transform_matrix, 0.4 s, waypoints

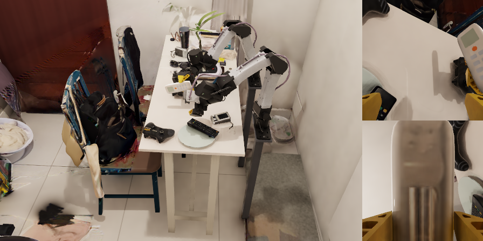R 419 109 168, 40 90 -14, -29 -2 -96, 54. L 365 256 168, 65 -46 -60, -1 -80 60, 82. Camera 316 1607 1203, 6 -76 -65, -100 -7 -1
right matrix: 0.869 -0.285 0.403 0.419 -0.425 -0.017 0.905 0.109 -0.251 -0.958 -0.136 0.168; gripper: 0.054
left matrix: 0.756 -0.014 0.654 0.365 0.383 -0.802 -0.459 0.256 0.531 0.598 -0.601 0.168; gripper: 0.082

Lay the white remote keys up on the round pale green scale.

right matrix: 0.869 -0.286 0.403 0.419 -0.425 -0.017 0.905 0.109 -0.251 -0.958 -0.136 0.168; gripper: 0.030
left matrix: 0.782 0.130 0.610 0.392 0.610 -0.361 -0.705 0.226 0.128 0.923 -0.362 0.169
